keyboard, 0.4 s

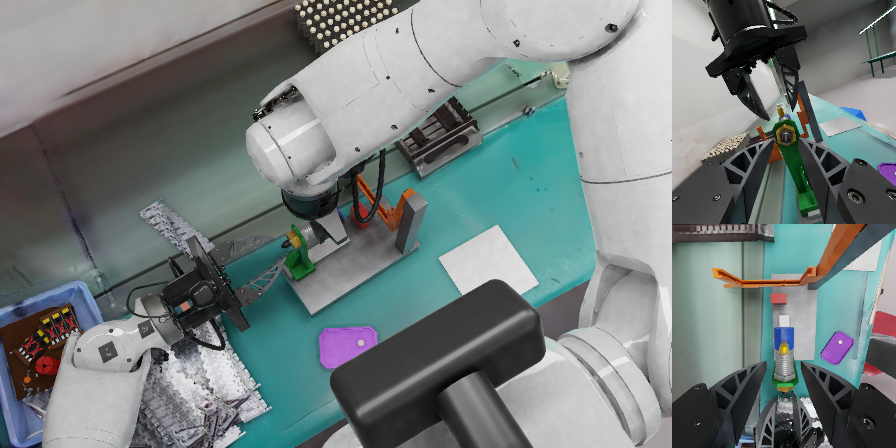R -37 879 341, 2 100 3, 54 1 -84, 42. L -90 914 306, 83 2 55, 51 35 -78, 39. Camera 1071, 0 93 36, 100 0 0

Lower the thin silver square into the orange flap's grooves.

R> r7 L> a3 s2
